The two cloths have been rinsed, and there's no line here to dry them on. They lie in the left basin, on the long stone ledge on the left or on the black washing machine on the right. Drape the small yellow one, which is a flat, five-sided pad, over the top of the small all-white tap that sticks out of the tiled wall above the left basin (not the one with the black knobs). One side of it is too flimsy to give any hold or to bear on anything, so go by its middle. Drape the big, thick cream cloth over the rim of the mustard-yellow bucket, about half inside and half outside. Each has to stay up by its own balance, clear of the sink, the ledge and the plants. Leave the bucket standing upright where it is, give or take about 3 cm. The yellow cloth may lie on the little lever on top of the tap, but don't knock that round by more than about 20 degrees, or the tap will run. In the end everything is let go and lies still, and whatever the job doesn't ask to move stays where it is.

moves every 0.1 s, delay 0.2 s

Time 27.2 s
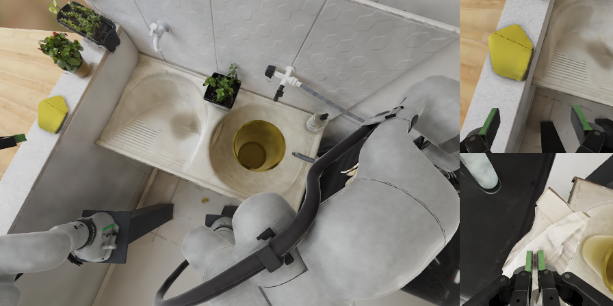C581 R620648259497594466400497501010e521576219 L328635287501588548600501496091e341591136

R465500498500499497490
R462500499500499497490
R460500499500498497490
R468499499500499497490
R465500500500498497490
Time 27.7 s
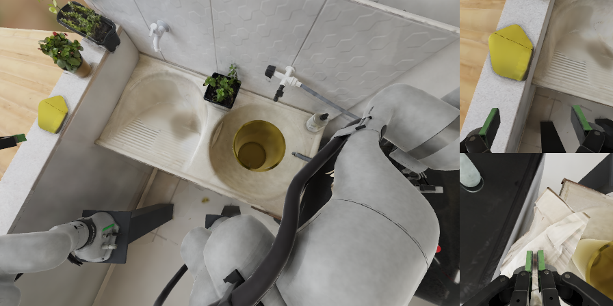C581 R604650258498594466400497497010e512570211 L328635287501588548600501496091e341591136

R463501500501498496490
R470500500500499496490
R467502500500499496490
R465504500500499496490
R474502500501500496490
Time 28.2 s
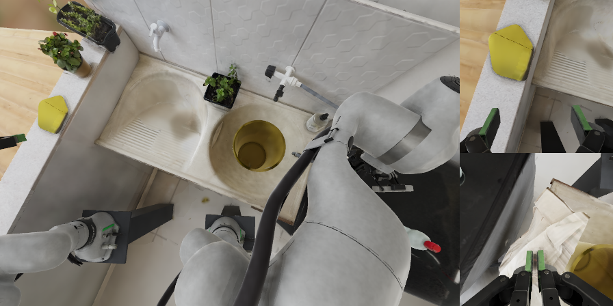C581 R592653259499594466400496493010e505567203 L328635287501588548600501496091e341591136

R474504500501500496490
R475504501501500496490
R473507501500500496490
R471508503500499496490
R472510503500499496490
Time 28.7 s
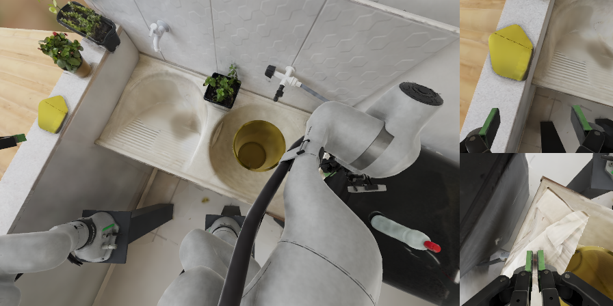C581 R578657259500594466401496490010e500565196 L328635287501588548600501496091e341591136

R473511503500499496490
R475511503500500496490
R479510503501500496490
R485507504501501496490
R489504504501501496490
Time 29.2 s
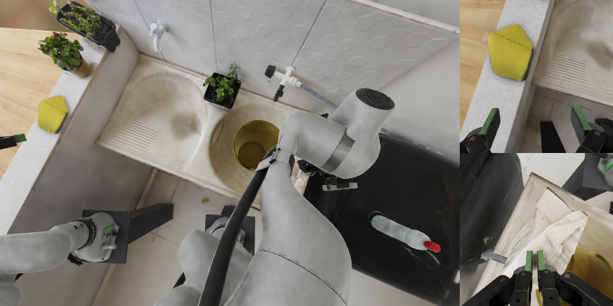C581 R565665259501594466401496486010e496565191 L328635287501588548600501496091e341591136

R492502504501502496490
R495500505501502496490
R496499505501502496490
R498498505501502496490
R499497505501502497490
